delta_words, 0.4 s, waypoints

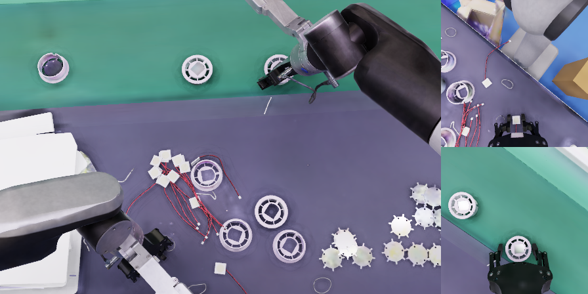R 111 954 398, -21 94 26, 78 0 63, 68. L -116 960 47, 19 97 -18, -70 0 -71, 26. Camera 976, 0 97 25, 100 0 0

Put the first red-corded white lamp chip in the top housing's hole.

R right 4 up 30 near 3 cw 1 tipleft 1 open 1 L right 0 tipaway 0 close 1
